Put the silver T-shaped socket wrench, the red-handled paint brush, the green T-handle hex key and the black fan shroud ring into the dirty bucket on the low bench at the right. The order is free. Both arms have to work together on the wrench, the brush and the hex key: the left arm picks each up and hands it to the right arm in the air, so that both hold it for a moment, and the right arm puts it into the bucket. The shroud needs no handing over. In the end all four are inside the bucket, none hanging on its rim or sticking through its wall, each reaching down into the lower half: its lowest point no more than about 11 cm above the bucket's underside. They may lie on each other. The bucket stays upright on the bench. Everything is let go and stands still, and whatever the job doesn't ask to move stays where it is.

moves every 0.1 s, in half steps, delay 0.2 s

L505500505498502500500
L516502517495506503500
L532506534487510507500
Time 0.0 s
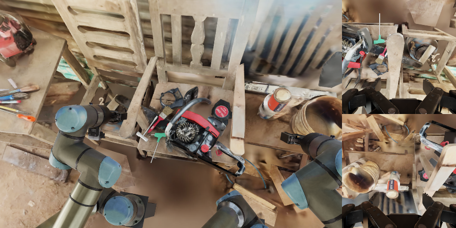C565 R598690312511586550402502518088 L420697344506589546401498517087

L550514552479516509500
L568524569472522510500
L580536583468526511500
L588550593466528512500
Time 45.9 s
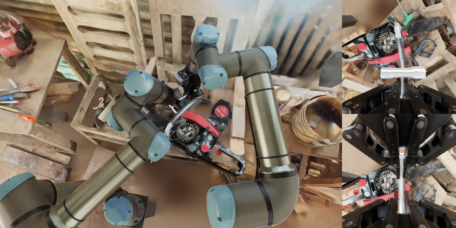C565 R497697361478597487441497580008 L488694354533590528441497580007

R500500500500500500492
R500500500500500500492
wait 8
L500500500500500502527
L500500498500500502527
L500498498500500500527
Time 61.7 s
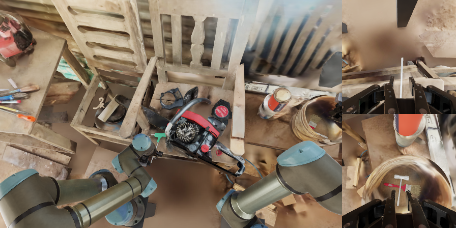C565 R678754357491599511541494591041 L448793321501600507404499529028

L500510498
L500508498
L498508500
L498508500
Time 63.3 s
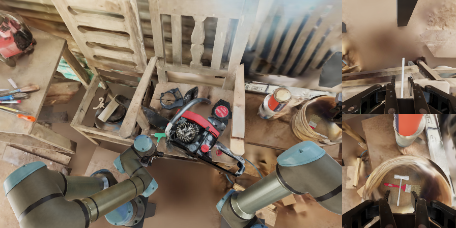C565 R678754357491599511541494591046 L448797322501600507404499529028

hold
hold
hold
hold
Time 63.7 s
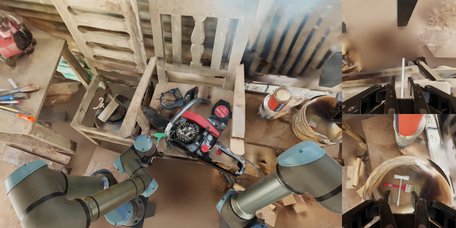C565 R678754357491599511541494591046 L448797322501600507404499529028

L498502500500500500472
L500500500500500500472
L500500500500500500473
L500500500500500500490
hold
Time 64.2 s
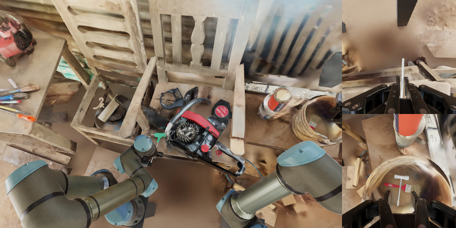C565 R678754357491599511541494591046 L448797322501600507404498529004

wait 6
L493492495
L486484491
L484464491505496503496
L489450494508492508496
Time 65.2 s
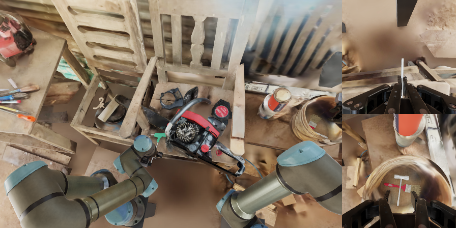C565 R678754357491599511541494591046 L447796321501600507404499529004

L495420503513492513496
L498398511516492515496
L505380523517496513496
L510378528519500512496
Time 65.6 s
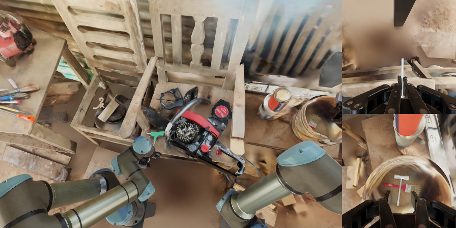C565 R678754357491599511541494591046 L445784321493599514404490524004

L518380537519506510496
L523382540519510510496
L529384547518514508496
L533386550518516508496
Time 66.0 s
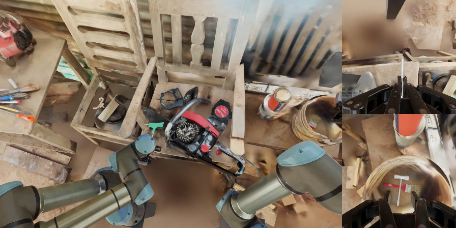C565 R678754357491599511541494591046 L447762327486596525405480524004

L540390553518520506496
L544392552516524507496
L550394551513528505496
L554396552513530505496
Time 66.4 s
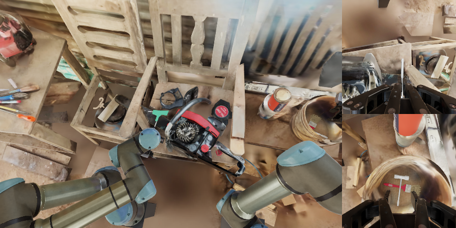C565 R678754357491599511541494591046 L454742337485591538410472533004

L560398550511534506496
L564400548510538508496
L570402540508540508496
L573406535506542509496
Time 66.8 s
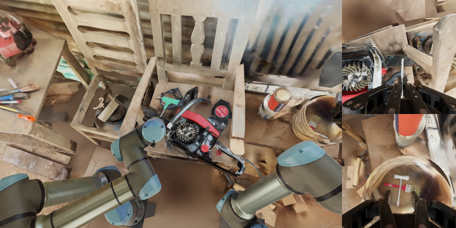C565 R678754357491599511541494591046 L464723346491588547420466549004

L575414525502542510496
L574418519498542511496
L574426509495540513496
L575430504495540513496
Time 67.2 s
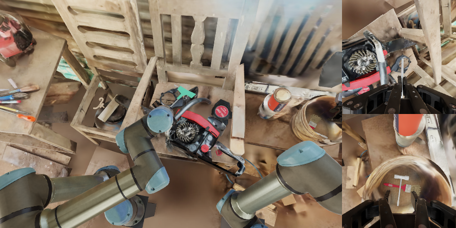C565 R678754357491599511541494591046 L477707351498587550437460567004

L549458500496526509496
L520482498499512504496
hold
hold
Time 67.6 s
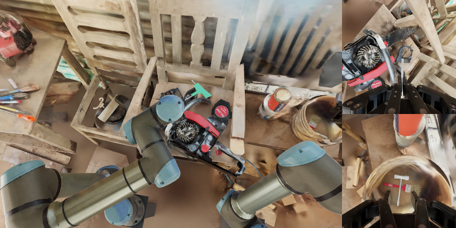C565 R678754357491599511541494591046 L487698352501588548453458578004

hold
hold
R486492511
R450474542498492502500
R394442585498482502500
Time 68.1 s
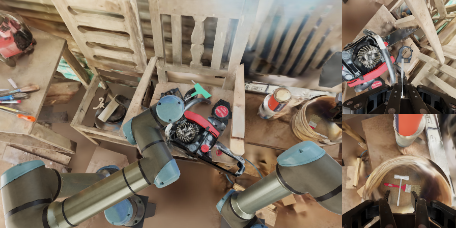C565 R678754357491599511541494591046 L486698351501588548453458578004

R332410621498472502500
R270388636497464505500
R335418589498474502500
R303406582497472503500
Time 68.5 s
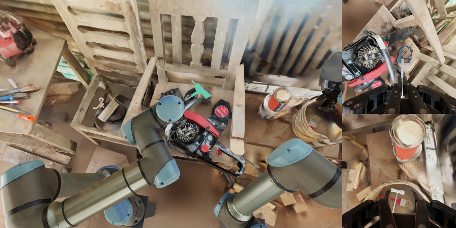C565 R650740376488599507527496596046 L486698351501588548453458578004

R244390572497466505500
R272398564497470503500
R257400533497468503500
R213378505495462503500
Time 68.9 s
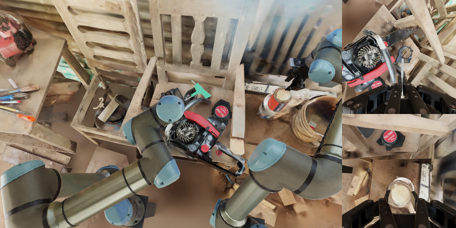C565 R608722390484599502507499600046 L486698351501588548453458578004

R249398504497466503500
R260400469497468503500
R242394434494464501500
R272404439496468501500
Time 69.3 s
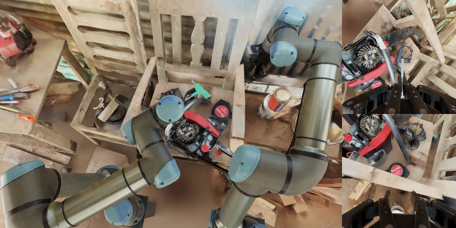C565 R569706390483598496488502599046 L486698351501588548453458578004

R305416422496472501500
R313420402496474501500
R275400371496466501500
R341428389496474499500
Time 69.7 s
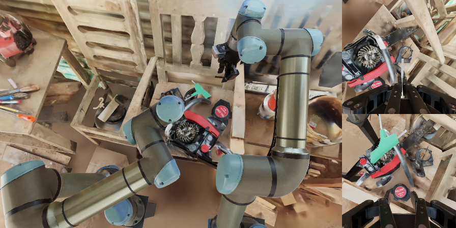C565 R524687375484598489467505594046 L486698351501588548453458578004

R404452427498484500500
R460480468498494500500
R492498492
hold
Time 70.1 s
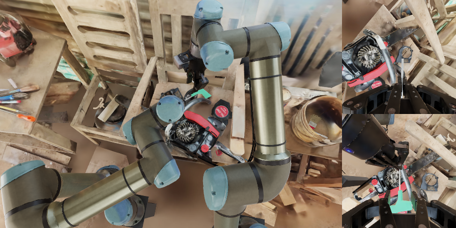C565 R502677360485598485456507589046 L486698351501588548453458578004

hold
hold
hold
hold
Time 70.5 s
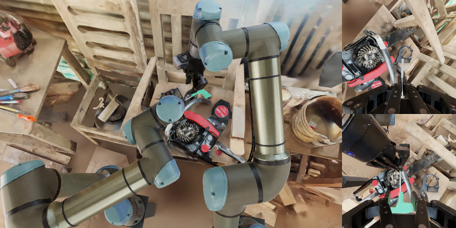C565 R502677360485598485456507589046 L486698351501588548453458578004

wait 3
R498506502
R494528501
R490556500
R486582493
R487590487
R489586480
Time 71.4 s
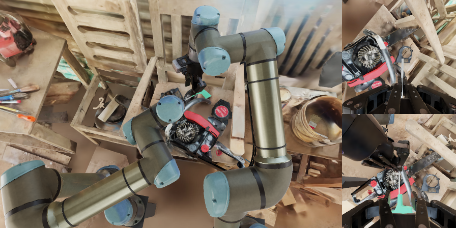C565 R501686360485598485456507589046 L486698351501588548453458578004

R494560483502500498500
R498528490
R500506498
hold
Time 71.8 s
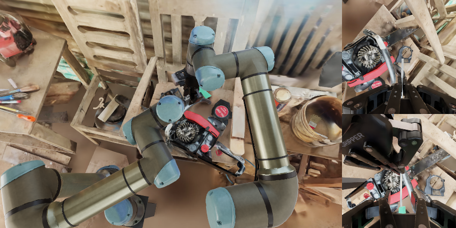C565 R499698357486598486456506590046 L486698351501588548453458578004

hold
hold
R500500500500498500460
R500500500500498500460
R500500500500500500460
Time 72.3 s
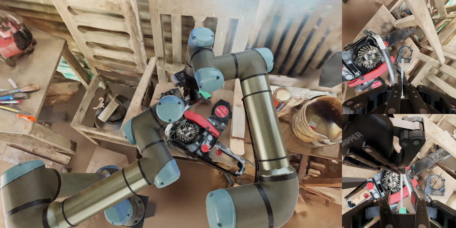C565 R499698357486598486456506590045 L486698351501588548453458578004

R500500500498500500471
R500502500498500500487
R500502500500500500495
R500502500500500500495
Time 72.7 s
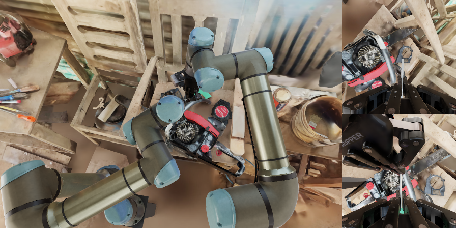C565 R499697357486598485455507589005 L486698351501588548453458578004

hold
hold
hold
hold
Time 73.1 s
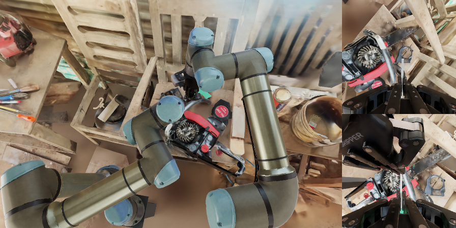C565 R499697357486598486456507589004 L486698351501588548453458578004

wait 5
L500500502500500500524
L500500500500500500524
L500498500500500500524
L500498500500500500511
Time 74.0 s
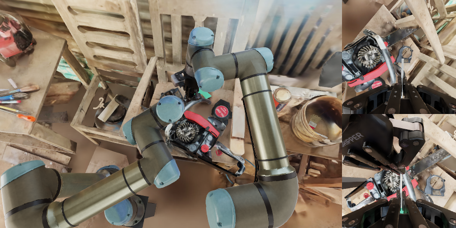C565 R499697357486598485455507589004 L486698351501588548453458578022

L502496498
L502494498
L501486494
L500478490
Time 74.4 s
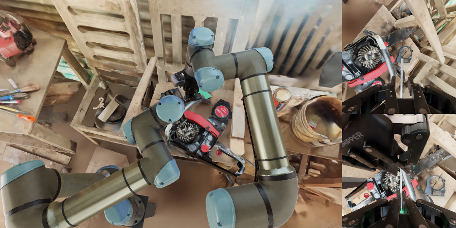C565 R499698357486598485455507589004 L487698351501588548453458578028

L484444473
L468414458
L436404459
L415416467
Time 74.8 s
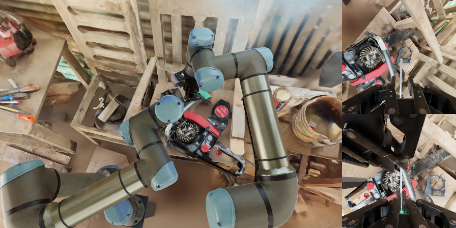C565 R499698357486598485455507589004 L484689347501588548453458578028

L398426475
L398426475
L400426475
L400426475
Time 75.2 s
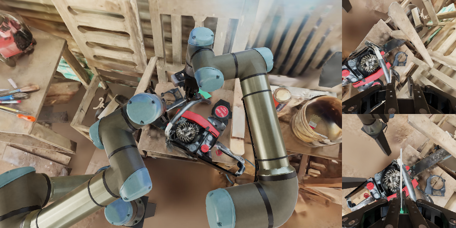C565 R499698357486598485455507589004 L467675341501588548453458578028

L398426475
L398426475
L435454483
L474480491
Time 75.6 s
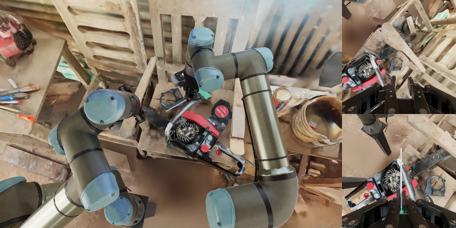C565 R499698357486598485455507589004 L449661337501588548453458578028

hold
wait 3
R512504508500502500496
R541512528500510502496
R590526554500520502496
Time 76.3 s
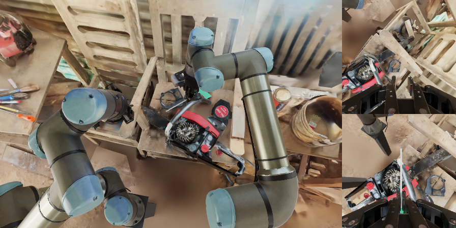C565 R500698357486598486456507589004 L445659336501588548453458578028

R639542576501532504496
R687554588501540506496
R730564589504548507496
R769570578504554507496
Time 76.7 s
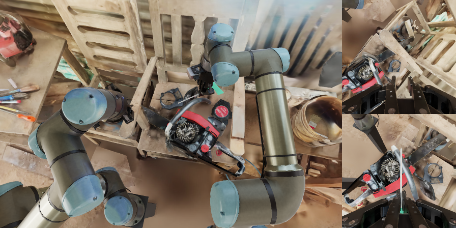C565 R522704370482598489472505596004 L445659336501588548453458578028

R801576555505558505496
R698550526503538503496
R708554506503540503496
R741560488505546505496
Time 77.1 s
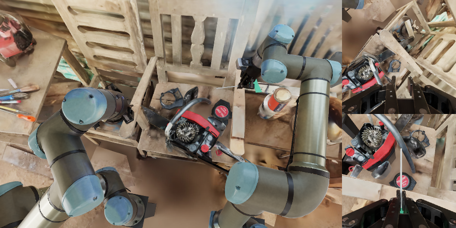C565 R572716381476597500504502600004 L445659336501588548453458578028

R716554486503542505496
R705552463505540503496
R722558439505544503496
R696550443505538503496
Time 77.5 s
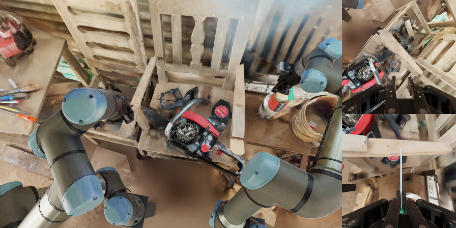C565 R606725379475596507527500596004 L445659336501588548453458578028

R671544432505534503496
R676550416505536503496
R722562382507546503496
R671550393504538501496
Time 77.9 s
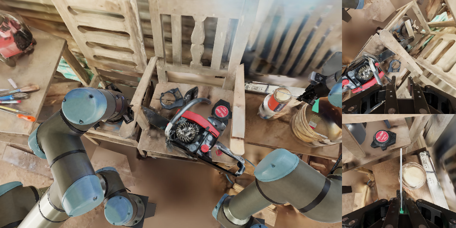C565 R651736362477596519555497583004 L445659336501588548453458578028

R622538412504528501496
R572524443502518502496
R529510475500508502496
R505504495
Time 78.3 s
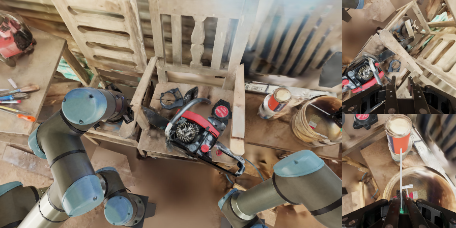C565 R672742348480595525568495573004 L445659336501588548453458578028

hold
hold
hold
R512528510
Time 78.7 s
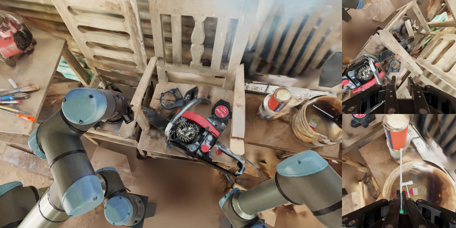C565 R673743348480595524568495573004 L445659336501588548453458578028

R544600531
R576694555497500497496
R586770567
R553688544
R538692535498502498496
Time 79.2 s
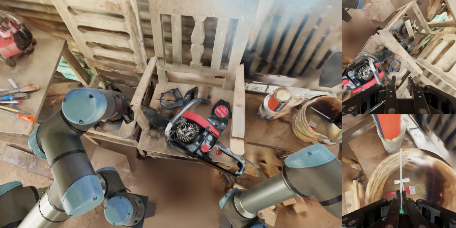C565 R684772356482596523568495573004 L445659336501588548453458578028

R529684529
R524692525
R508588510
R501520504
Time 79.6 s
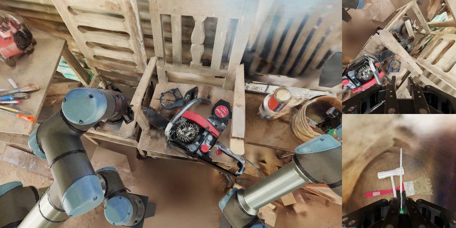C565 R690807361483596523569495572004 L445659336501588548453458578028

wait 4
R500502500
R500504500
R500506500
R500508498
R500508498
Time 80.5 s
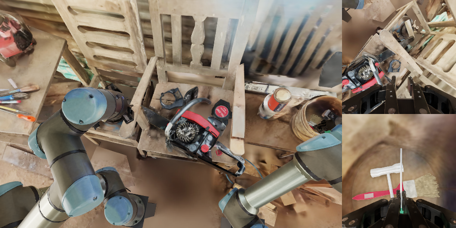C565 R690810362483596523569495572004 L445659336501588548453458578028

R500508498
R500508498
R500508498500500498496
R500508498
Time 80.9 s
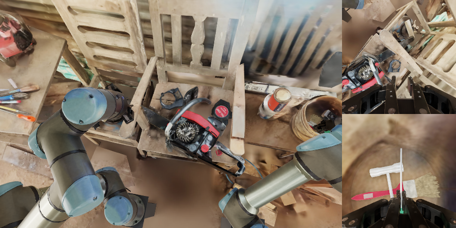C565 R690811362483596523569495572004 L445659336501588548453458578028

R500510498
R498508498
R498510498
R498510498
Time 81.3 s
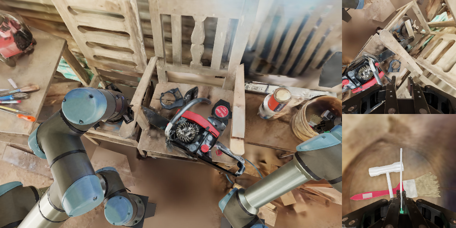C565 R690812362484596523569494572004 L445659336501588548453458578028

R498510498
R498510498
R498510498
R498510498
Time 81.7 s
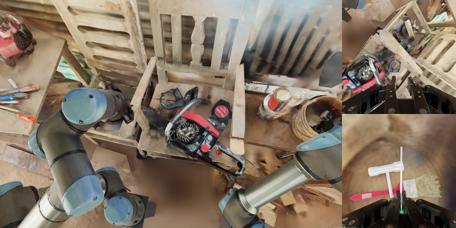C565 R690813362484596523569494572004 L445659336501588548453458578028

R498510498
R498512498
R500500500
R500500500
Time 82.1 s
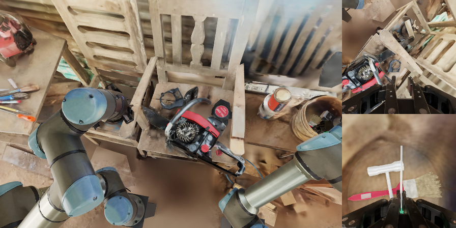C565 R690813362484596523569494572005 L445659336501588548453458578028

hold
hold
R500498500
R500494500
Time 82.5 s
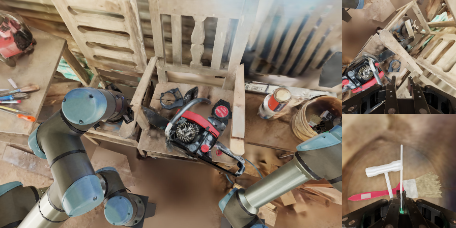C565 R690813362484596523569495572005 L445659336501588548453458578028

R500494500
R500494500
R500496500
R500496500
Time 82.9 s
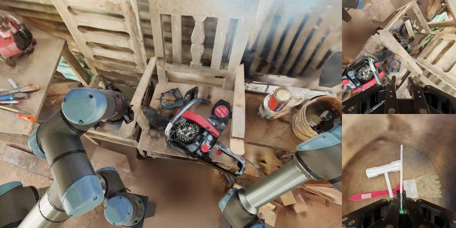C565 R690813362484596522569495572005 L445659336501588548453458578028

hold
hold
hold
R500498500500500500516
R500498500502500500516
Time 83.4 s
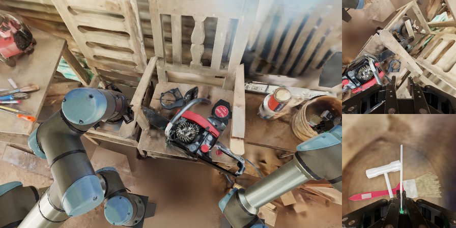C565 R690813362484596523569495572005 L445659336501588548453458578028

R500496500500500500516
R500494500500500500506
R497482497
R495472495
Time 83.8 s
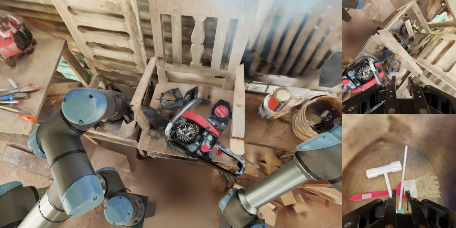C565 R690812362484596522569495572021 L445659336501588548453458578028

R487456488
R482446485
R475422479502500502500
R472406475
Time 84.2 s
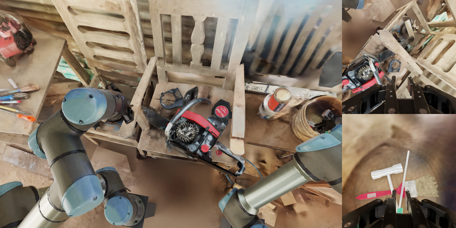C565 R688805361484596523569495572021 L445659336501588548453458578028

R467392472
R467394472
R467394472500498502500
R467394472
